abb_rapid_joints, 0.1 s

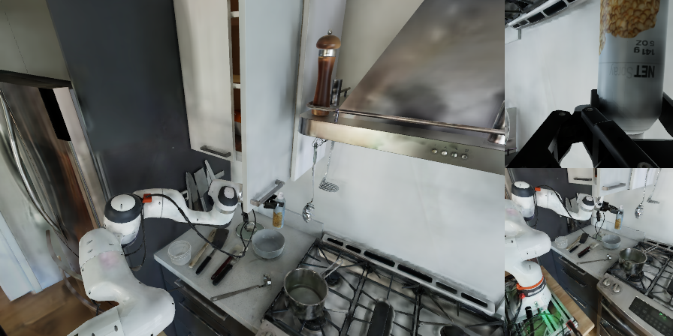R joints -101 -67 97 -109 -5 165 79, 766 68 323, 71 -63 -31, 66 75 -1, 57. Camera -64 -490 988, 67 60 -44, 66 -75 0
MoveAbsJ [-101.1,-67.0,97.4,-109.2,-4.8,165.2,79.1], vmax, fine, tool0;
g_MoveTo 56.7;

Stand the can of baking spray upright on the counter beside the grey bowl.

MoveAbsJ [-110.2,-71.7,100.5,-98.4,-3.5,164.1,81.1], vmax, fine, tool0;
g_MoveTo 16.6;
